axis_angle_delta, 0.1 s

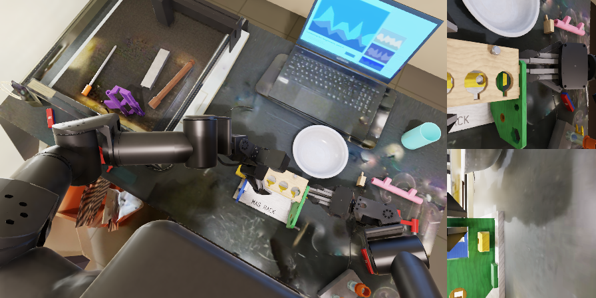R 384 -158 61, -5 87 -50, -100 -5 0, 11. L 363 -47 90, 5 -70 -71, -100 -7 -1, 86. Camera 166 16 899, 24 13 -96, 49 -87 0

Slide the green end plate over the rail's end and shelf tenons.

right position: 0.0 0.0 0.0; rotation: -0.66 0.26 -0.71 0.1; gripper: 0.0
left gripper: 8.7
